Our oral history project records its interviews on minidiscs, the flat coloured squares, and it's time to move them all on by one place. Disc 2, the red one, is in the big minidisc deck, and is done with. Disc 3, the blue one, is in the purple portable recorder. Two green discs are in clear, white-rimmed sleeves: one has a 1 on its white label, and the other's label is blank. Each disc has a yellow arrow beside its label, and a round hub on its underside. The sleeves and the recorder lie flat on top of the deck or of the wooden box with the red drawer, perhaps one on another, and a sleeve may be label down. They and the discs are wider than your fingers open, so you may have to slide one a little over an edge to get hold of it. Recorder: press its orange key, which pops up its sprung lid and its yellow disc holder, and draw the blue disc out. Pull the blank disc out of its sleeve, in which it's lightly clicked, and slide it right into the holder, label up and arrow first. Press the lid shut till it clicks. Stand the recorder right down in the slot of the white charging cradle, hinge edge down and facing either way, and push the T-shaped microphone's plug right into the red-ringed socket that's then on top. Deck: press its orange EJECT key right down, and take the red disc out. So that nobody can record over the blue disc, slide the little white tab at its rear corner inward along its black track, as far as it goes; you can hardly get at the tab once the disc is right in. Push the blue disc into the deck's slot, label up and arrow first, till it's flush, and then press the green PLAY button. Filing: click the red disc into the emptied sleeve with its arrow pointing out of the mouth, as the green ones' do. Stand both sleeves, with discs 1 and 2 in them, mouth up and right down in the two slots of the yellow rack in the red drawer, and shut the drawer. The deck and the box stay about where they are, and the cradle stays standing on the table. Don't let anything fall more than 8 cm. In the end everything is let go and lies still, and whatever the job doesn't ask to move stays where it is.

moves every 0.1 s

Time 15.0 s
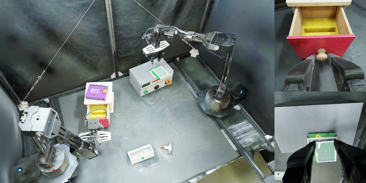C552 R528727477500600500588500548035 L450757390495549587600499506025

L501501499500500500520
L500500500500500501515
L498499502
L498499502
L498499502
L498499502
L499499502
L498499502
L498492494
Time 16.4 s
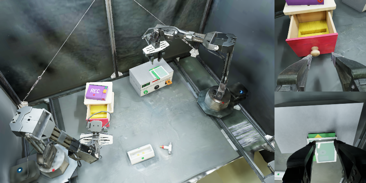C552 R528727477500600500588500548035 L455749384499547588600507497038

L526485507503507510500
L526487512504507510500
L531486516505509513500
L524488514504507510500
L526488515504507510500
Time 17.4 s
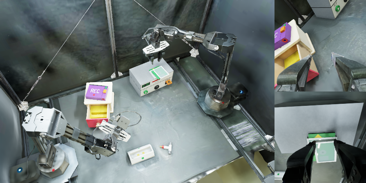C552 R528727477500600500588500548035 L478742393510540591585544471038

L524488521504507510500
L529487524504510513500
L523488520503507508500
L524489523504507508500
L529487525505509512500
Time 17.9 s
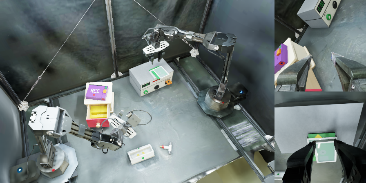C552 R528727477500600500588500548035 L488740399517538591570560462038

L522488522504507508500
L522488525504507508500
L527487528504509511500
L522488524503507509500
L522486527504507508500
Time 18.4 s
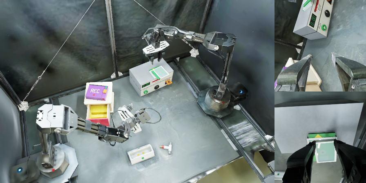C552 R528727477500600500588500548035 L498738407524538590552573456038

L526486530505509511500
L521486526504507508500
L521486528504507508500
L525486532504509510500
L519487528504507507500
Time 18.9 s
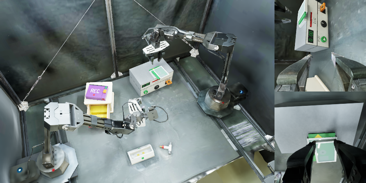C552 R528727477500600500588500548035 L508737415531539587530583453038

L519486532504507507500
L523485535505509510500
L518485530504506508500
L518485533504506508500
L522485536504509509500
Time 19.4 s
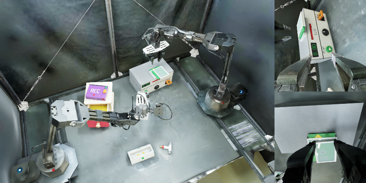C552 R528727477500600500588500548035 L517737425536541584507588454038

L518485532503507507500
L515484535504506506500
L516485536504507507500
L516485536504507507500
L509484527503503502500
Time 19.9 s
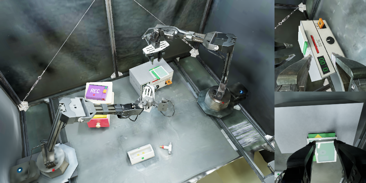C552 R528727477500600500588500548035 L524737436541544580487590458038

L507484524502502500500
L507482523503502501500
L506482524503502501500
L504482523502501501500
L503482521502501500500
